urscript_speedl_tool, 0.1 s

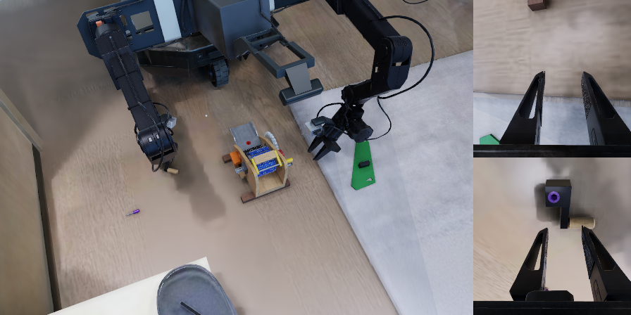R -235 1057 643, 3 99 11, 96 0 -28, 34. L 254 1059 652, -52 77 -36, -31 22 93, 33. Camera 1129, 0 86 52, 100 0 0

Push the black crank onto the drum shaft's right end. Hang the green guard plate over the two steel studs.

speedl(in_tool([0.000, 0.000, 0.000, 0.00, 0.00, 0.00]), a=5) # right
rq_move(162) # right
speedl(in_tool([-0.187, -0.080, -0.073, -0.30, -1.16, -0.03]), a=5) # left
rq_move(165) # left
